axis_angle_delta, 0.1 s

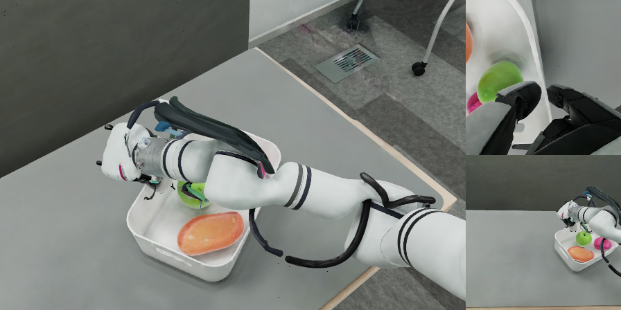R 506 -126 79, -2 -40 -92, 100 -4 -1, 3, tips 27 53 153, 25 81 158, 8 64 88, -10 70 89, -30 71 85. Camera 161 222 766, 28 -54 -79, -88 -47 0

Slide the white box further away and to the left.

position: 1.6 3.6 -0.1; rotation: 0.30 0.88 0.36 0.2; gripper: 0.0; thumb: 0.0 0.0 0.0; index: 0.0 0.0 0.0
